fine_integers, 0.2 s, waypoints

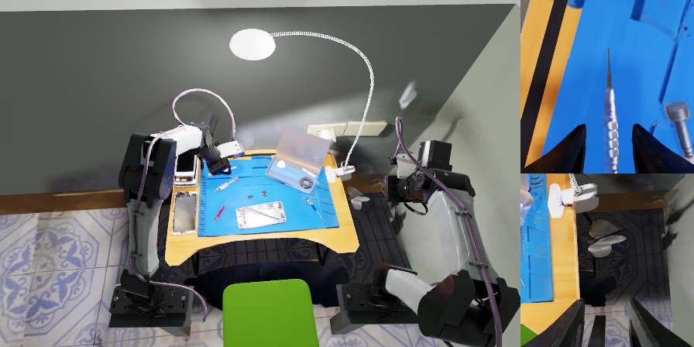R 252 -348 177, 49 1 -87, 1 -100 -1, 31. L 432 128 21, 13 -40 -90, -94 -34 2, 33. Camera -179 45 891, 56 -3 -83, -2 -100 3
25216,-34821,17651,-30263,-155,-7936,3093,43249,12842,2118,23254,-16196,5065,3330

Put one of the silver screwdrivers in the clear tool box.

25121,-34840,17671,-30299,-141,-7847,3079,43175,12808,2082,23357,-16157,5066,2610
